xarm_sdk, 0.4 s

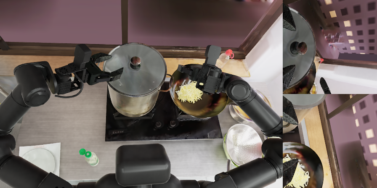R 549 -260 552, 71 5 -70, -12 -98 -18, 74. L 505 73 652, 60 -71 -38, -76 -65 1, 74. Camera 0 37 1347, 46 -7 -89, -3 -100 7
right.set_servo_cartesian([549.2, -260.0, 552.1, -165.5, -43.3, -16.9])
right.set_gripper_position(667)
left.set_servo_cartesian([504.9, 73.5, 652.2, 179.1, -67.9, -48.8])
left.set_gripper_position(662)

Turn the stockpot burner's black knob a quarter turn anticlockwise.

right.set_servo_cartesian([455.5, -253.8, 366.3, -176.8, -25.7, -21.3])
right.set_gripper_position(676)
left.set_gripper_position(672)
